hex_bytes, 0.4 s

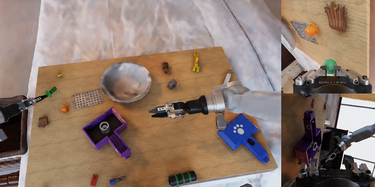R 44 723 365, -97 25 -6, -23 -95 -19, 58. L -430 856 516, 58 43 69, -71 69 17, 16. Camera 977, 0 85 53, 100 0 0

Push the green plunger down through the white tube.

8008008008008008006A19194E67DA5AC9B468CFE5
